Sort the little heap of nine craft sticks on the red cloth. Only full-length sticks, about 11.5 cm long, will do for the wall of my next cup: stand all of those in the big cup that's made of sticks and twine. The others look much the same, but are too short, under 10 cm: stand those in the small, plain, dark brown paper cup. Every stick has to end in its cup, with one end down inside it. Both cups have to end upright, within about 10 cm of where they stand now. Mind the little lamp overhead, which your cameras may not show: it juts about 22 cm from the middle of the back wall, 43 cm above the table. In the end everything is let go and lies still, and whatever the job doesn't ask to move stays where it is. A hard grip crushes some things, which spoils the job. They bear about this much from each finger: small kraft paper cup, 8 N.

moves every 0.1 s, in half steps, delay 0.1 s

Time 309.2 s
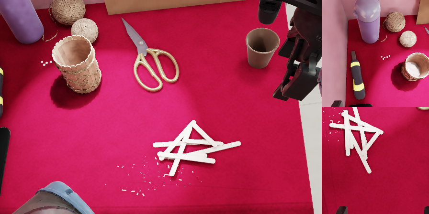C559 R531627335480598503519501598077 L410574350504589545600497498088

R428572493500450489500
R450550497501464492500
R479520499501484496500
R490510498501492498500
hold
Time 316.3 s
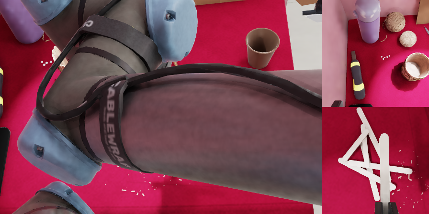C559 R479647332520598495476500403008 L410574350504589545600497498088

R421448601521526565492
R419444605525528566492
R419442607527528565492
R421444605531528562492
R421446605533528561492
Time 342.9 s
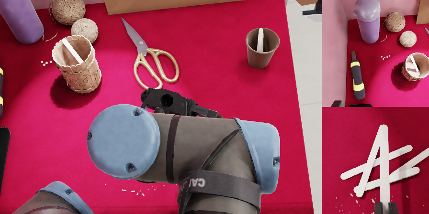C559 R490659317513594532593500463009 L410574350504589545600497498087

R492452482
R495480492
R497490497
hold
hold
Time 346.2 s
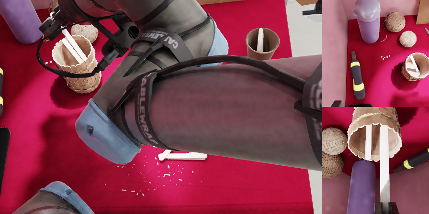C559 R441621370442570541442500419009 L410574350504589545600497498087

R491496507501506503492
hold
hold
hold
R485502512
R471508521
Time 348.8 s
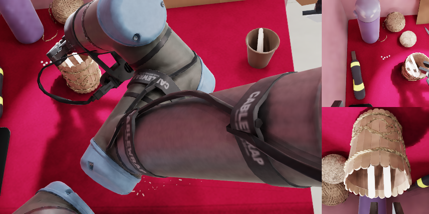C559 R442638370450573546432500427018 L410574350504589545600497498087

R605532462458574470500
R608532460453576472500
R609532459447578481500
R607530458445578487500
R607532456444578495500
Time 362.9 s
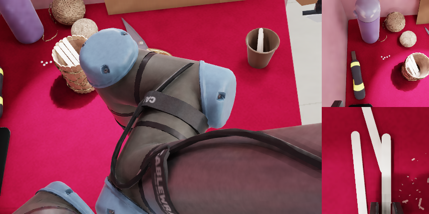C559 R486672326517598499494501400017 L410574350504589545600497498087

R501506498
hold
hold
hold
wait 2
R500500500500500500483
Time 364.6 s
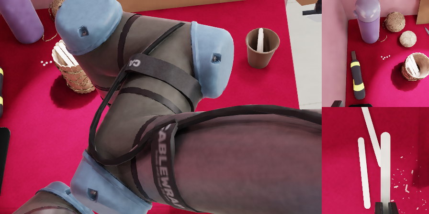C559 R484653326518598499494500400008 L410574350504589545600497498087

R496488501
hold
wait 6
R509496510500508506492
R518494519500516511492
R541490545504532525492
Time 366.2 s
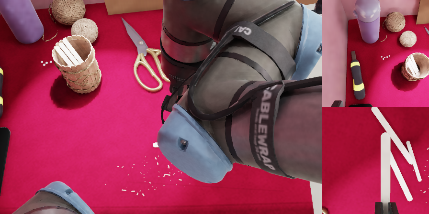C559 R497647341489599506456500410008 L410574350504589545600497498087

R573480580524558532492
R573480580526556533492
R575480580530558528492
R575478580533556527492
R576478579535558521492
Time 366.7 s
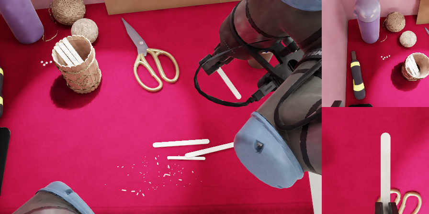C559 R512642359473590535421500439008 L410574350504589545600497498087

R576480579537556520492
R576482579539558516492
R578482579540556512492
R576480577540556508492
R573480575538554505492
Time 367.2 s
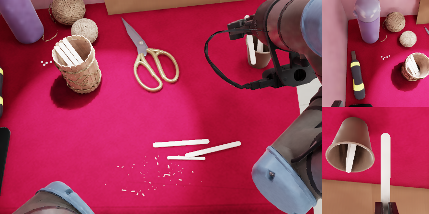C559 R529636378486570570402500480008 L410574350504589545600497498087

R554486556529542502492
R539492540521530501492
R517496517509512499492
R508500507504504499492
hold
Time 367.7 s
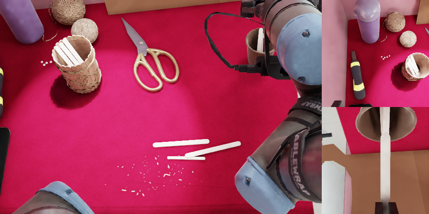C559 R539634388504556583400500505008 L410574350504589545600497498087

hold
hold
hold
R502512507
R503522516
R502552513
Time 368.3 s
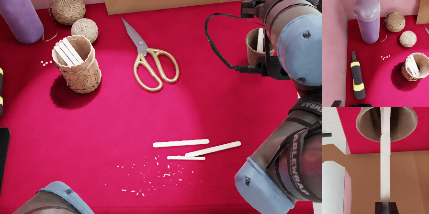C559 R539635388504556583400500505008 L410574350504589545600497498087

R498572506
R498572493
R498556487
R499538485
R499532485
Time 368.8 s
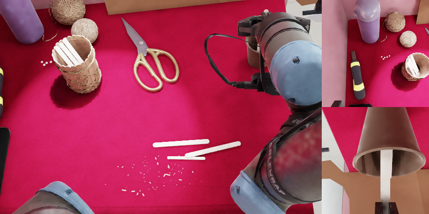C559 R539648388504556583400500505008 L410574350504589545600497498087

R499518491500502500514
R499510496500502500509
R498502499500500500509
hold
hold
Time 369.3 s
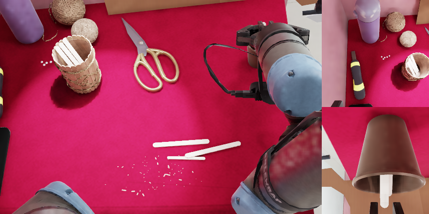C559 R539651387505556583400501505017 L410574350504589545600497498087

hold
R501480492
R499460485
R483446464491488501500
R466448452483476500500
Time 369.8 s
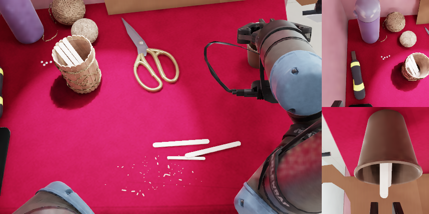C559 R539647385504556582400501505017 L410574350504589545600497498087

R435476432467452498500
R415504424457436495500
R400524417450424486500
R398522416449422482500
R399520414453420472500
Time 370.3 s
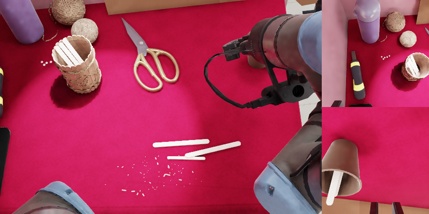C559 R523645369477579558407501462017 L410574350504589545600497498087

R401520415455420471500
R399520414461420462500
R401520415464422459500
R401522415472420454500
R403522416475420451500
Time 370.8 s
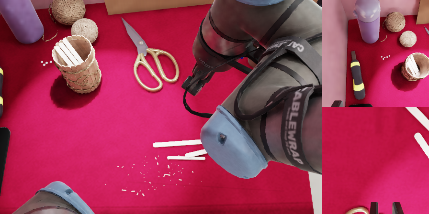C559 R501651349481597512447501415017 L410574350504589545600497498087

R405520421484424450500
R412518426488428451500
R435514444496446464500
R454510462498462476500
R482504485500484489500
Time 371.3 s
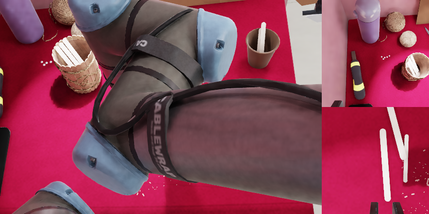C559 R482655333514599500499500400017 L410574350504589545600497498087

R489502494499492496500
hold
hold
hold
hold
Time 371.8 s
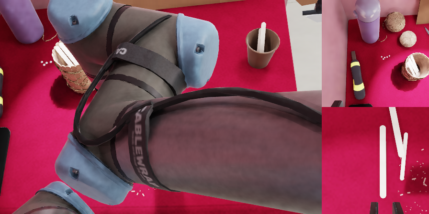C559 R480655332517598501504500400017 L410574350504589545600497498087

R504520499
R511538500
R517568500
R521584501
R515578501
R508560501
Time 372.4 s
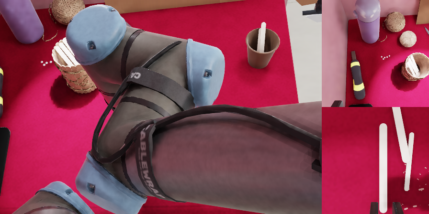C559 R483667332517598501504500400017 L410574350504589545600497498087

R501532503
R502518501
R501504503
hold
hold
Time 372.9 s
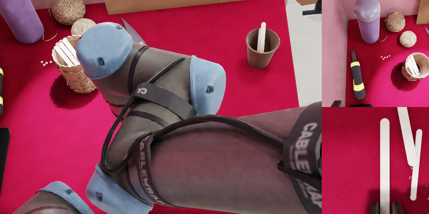C559 R484673332517598501504500400017 L410574350504589545600497498087

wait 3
R500500500500500500483
R500500500500502500483
R500488500500500500485
R500476500500500500492
R496446499500500500492
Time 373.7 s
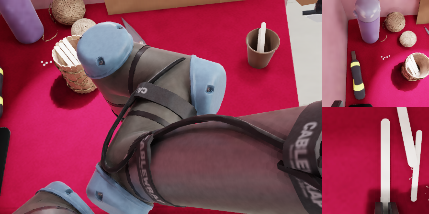C559 R484673332518598501504500400008 L410574350504589545600497498087

R494424500500500500492
R487406500
R483404500
R484426498
R487448500
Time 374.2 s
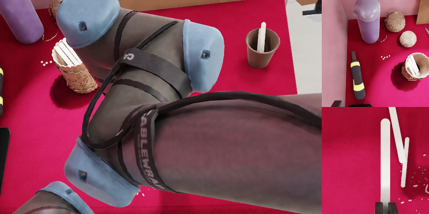C559 R482656332518598501504500400008 L410574350504589545600497498087

R494478498
R496488499
hold
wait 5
R490492509499504508492
R482486519501510515492
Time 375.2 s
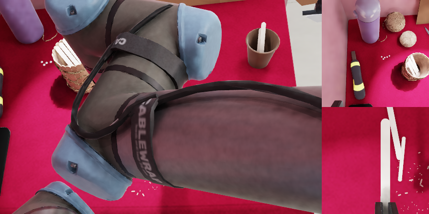C559 R481651332517598501504500400008 L410574350504589545600497498087

R471478534501516526492
R462472539502518529492
R461470543501520532492
R459468543501520532492
R460468545503520533492
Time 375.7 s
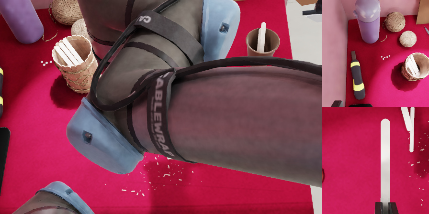C559 R474646339497600501491500400008 L410574350504589545600497498087

R461470543504518531492
R462472546506520530492
R462472546506520530492
R463472544508520531492
R461472543508520531492
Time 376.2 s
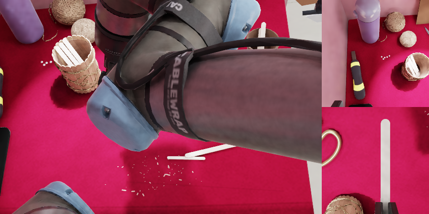C559 R464639349473596507476500403008 L410574350504589545600497498087

R461472543510520531492
R462474546511520529492
R463472544511520529492
R462472546511520529492
R462472546513520528492
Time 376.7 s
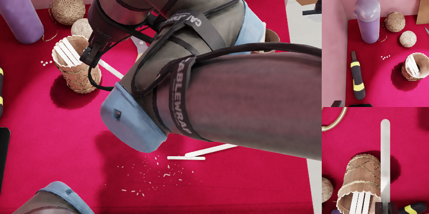C559 R455631359452585520461500408008 L410574350504589545600497498087

R464474546513520528492
R465474545516520527492
R463474544516520527492
R463472544516520525492
R462472546516520527492
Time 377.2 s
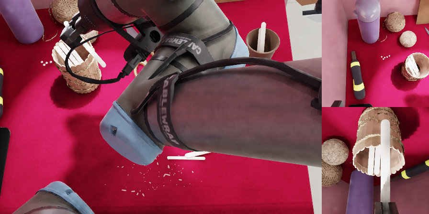C559 R446625369439570538447500415008 L410574350504589545600497498087

R466474541515516523492
R471480532515514518492
R483488517507508509492
R493496508502504505492
hold
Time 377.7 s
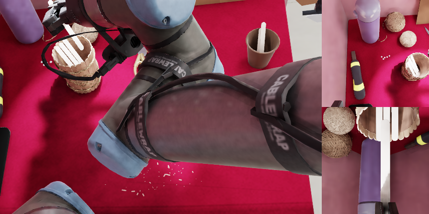C559 R440620376435556551438500421008 L410574350504589545600497498087

hold
hold
hold
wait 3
R486506510500496500492
R472512519500490500492
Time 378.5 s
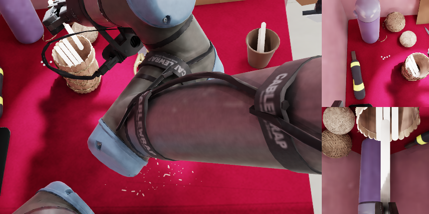C559 R440620376435556551438500421008 L410574350504589545600497498087

R461532526501486498492
R461548526501486498492
R484576509500490500492
R508590495
R525592484
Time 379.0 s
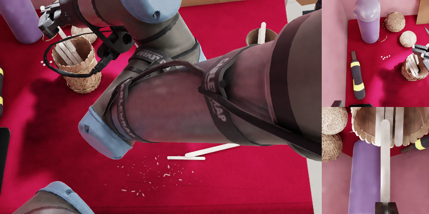C559 R434630380430556545445500416008 L410574350504589545600497498087

R523580485
R517558487
R515546488
R509524493501500498514
R506512496501500498509
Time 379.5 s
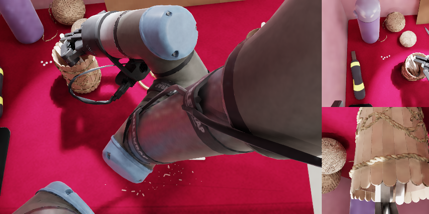C559 R438645378430556545446500416008 L410574350504589545600497498087

R501502498500500500509
hold
hold
hold
R508482495
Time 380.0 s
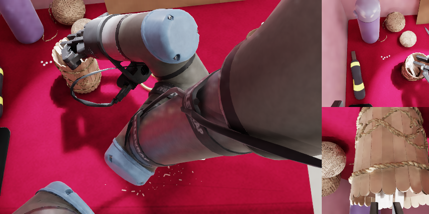C559 R438645377430556545446500416017 L410574350504589545600497498087

R514464490
R535448481496514494500
R550446473493526489500
R576474460480552478500
R591502454474568473500
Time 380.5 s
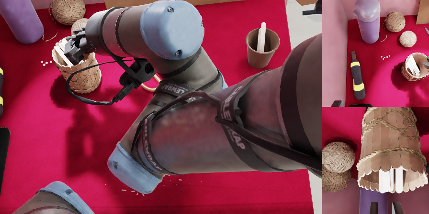C559 R446638374439561550437500423017 L410574350504589545600497498087

R605522446463582472500
R607522445460584475500
R606522443456586482500
R604522442454586487500
R601522443453586496500
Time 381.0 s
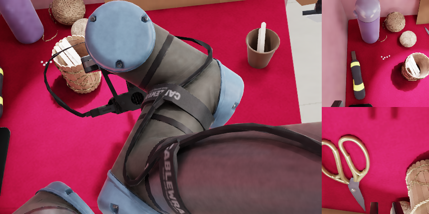C559 R469643361488585551403501476017 L410574350504589545600497498087

R602522441451586501500
R601522443452588508500
R602522441454588515500
R600522443456586522500
R600524441459586525500
